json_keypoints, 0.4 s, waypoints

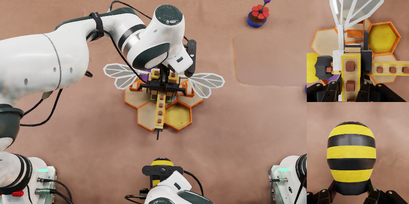R -70 3 118, 17 -3 -99, -2 -100 2, 57. L 338 -13 196, 1 0 -100, -99 10 -1, 32. Camera -89 19 1042, 36 1 -93, 0 -100 -2
{"right": {"points": [-89.8, 6.0, 236.2, -68.8, 40.9, 116.9, -70.6, -35.8, 118.9]}, "left": {"points": [337.2, -12.8, 316.5, 312.1, -10.5, 196.3, 363.9, -15.8, 196.6]}}

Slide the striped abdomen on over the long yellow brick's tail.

{"right": {"points": [-62.5, 23.8, 229.7, -32.1, 42.1, 113.6, -34.5, 5.5, 113.0]}, "left": {"points": [337.5, -12.2, 313.5, 327.8, -11.0, 193.5, 348.0, -13.2, 193.6]}}
